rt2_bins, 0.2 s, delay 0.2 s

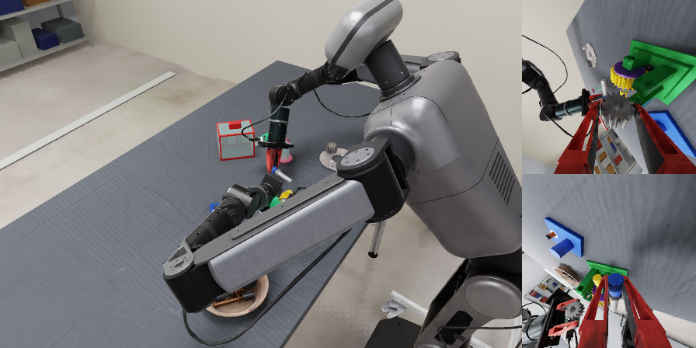R 398 -96 90, -18 50 -84, -40 -82 -41, 19. L 305 53 139, 12 -82 -56, 16 57 -81, 42. Camera -140 808 906, 42 -66 -63, -84 -54 0

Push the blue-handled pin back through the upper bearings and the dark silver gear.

0 127 128 128 128 129 128 255 128 128 128 128 128 128 255
